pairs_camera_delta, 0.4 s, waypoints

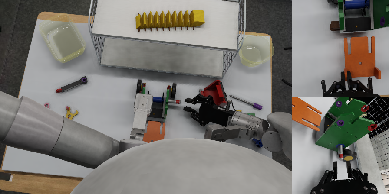R 128 25 1023, -83 -29 48, 8 -91 -41, 20. L -18 140 967, 4 2 100, 99 11 -4, 5. Camera 1021, 0 -32 -95

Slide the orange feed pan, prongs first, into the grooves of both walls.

R: position x=+0 y=+0 z=+0 grip=-1 | L: position x=-2 y=-5 z=+1 rotation rx=+0.0 ry=-0.2 rz=-0.5 grip=-5
